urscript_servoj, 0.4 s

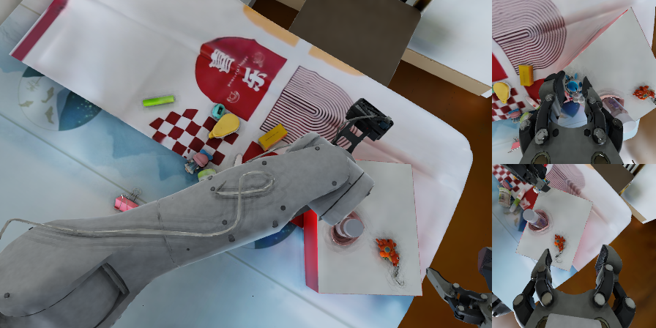R joints -31 -24 34 -90 -17 -26 41, 528 -276 222, 50 53 -68, 73 -68 0, 87. L joints 16 -99 -31 -37 35 24 -60, 601 -53 148, 40 -18 -90, -25 -96 8, 28. Camera 395 42 754, 20 11 -97, 50 -87 0
servoj([-0.5343, -0.4200, 0.6001, -1.5760, -0.3008, -0.4545, 0.7196]) # right
rq_move(72) # right
servoj([0.2850, -1.7341, -0.5421, -0.6516, 0.6128, 0.4178, -1.0399]) # left
rq_move(196) # left

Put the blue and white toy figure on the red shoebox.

servoj([0.2735, -1.8104, -0.5668, -0.5471, 0.6402, 0.3433, -1.0072]) # left
rq_move(209) # left
